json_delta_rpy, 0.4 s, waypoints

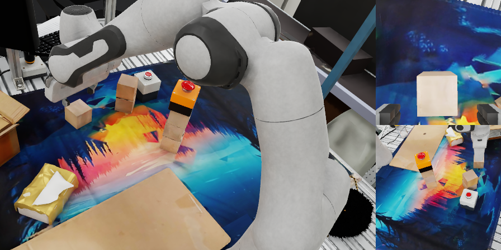R 651 167 105, 1 -2 -100, 30 -95 2, 76. Camera -73 446 789, 50 -54 -68, -55 -80 23

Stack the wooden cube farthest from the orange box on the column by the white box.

{"arm": {"position": {"x": 5.0, "y": 0.7, "z": -16.0}, "rotation": {"roll": 0.7, "pitch": 0.9, "yaw": 0.8}, "grip": 1.00}}
